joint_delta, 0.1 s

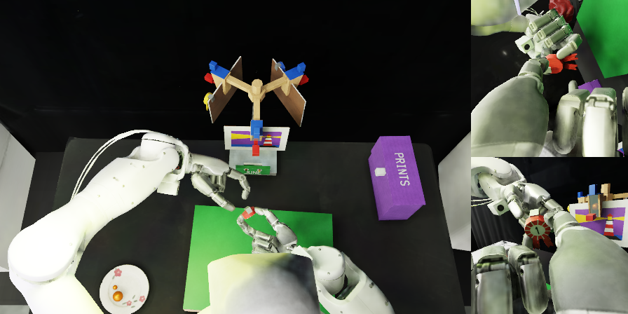R joints 12 -35 55 121 38 -28 -20, 379 21 263, 61 58 53, 23 -78 58, 32, tips -48 -77 198, -44 -116 198, -22 -77 99, -1 -79 92, 17 -86 81. L joints 107 -43 -24 80 -47 43 20, 411 56 263, -72 -53 -44, 69 -50 -52, 47, tips -50 70 198, -48 127 199, -20 76 100, 0 77 94, 19 84 83. Camera 49 44 1232, 45 1 -90, 2 -100 -1

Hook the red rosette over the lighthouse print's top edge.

R609412408487605556577487t500500500 L500500500500500500500502t500501500i500499500m500500500r500500500l500500500
